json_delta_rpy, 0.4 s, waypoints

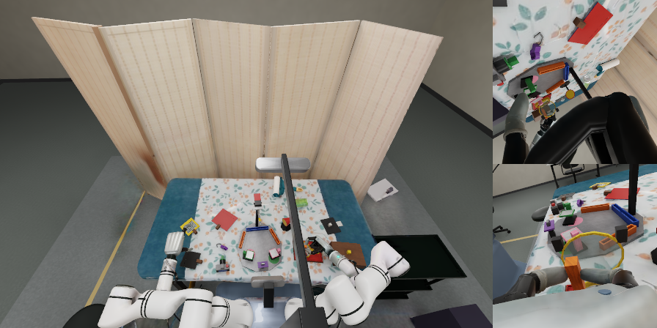R 320 -249 97, 0 94 -34, 97 -8 -22, 13, tips 2 97 110, -11 114 140, -15 84 77, -31 79 71, -50 84 67. L 342 371 208, 46 -70 -55, 84 15 52, 102, tips 35 67 144, 43 157 141, 39 79 81, 55 75 68, 71 79 61. Camera -112 74 1216, 70 -1 -72, -2 -100 -1

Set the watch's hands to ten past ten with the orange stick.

{"right": {"position": {"x": 17.7, "y": 10.9, "z": 0.5}, "rotation": {"roll": 0.1, "pitch": 0.2, "yaw": 0.0}, "grip": 0.00, "thumb": {"thumb_x": 0.0, "thumb_y": 0.0, "thumb_z": 0.2}}}
